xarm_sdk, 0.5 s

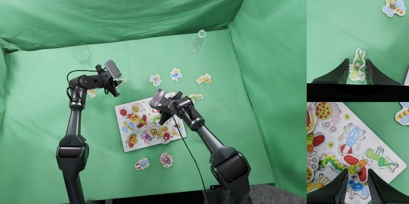R 407 -77 51, 15 20 -97, 78 -62 0, 28. L 562 132 53, 27 -48 -83, -88 -48 -1, 29. Camera 251 -7 1037, 19 -2 -98, -10 -100 0
right.set_servo_cartesian([406.7, -77.1, 51.1, -179.8, -14.6, 51.4])
right.set_gripper_position(241)
left.set_servo_cartesian([561.8, 132.2, 53.0, -179.2, -33.5, -61.9])
left.set_gripper_position(248)

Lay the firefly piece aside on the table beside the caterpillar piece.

right.set_servo_cartesian([407.2, -76.3, 50.9, -179.9, -14.8, 51.4])
right.set_gripper_position(238)
left.set_servo_cartesian([563.9, 131.5, 41.5, -180.2, -34.7, -62.9])
left.set_gripper_position(240)
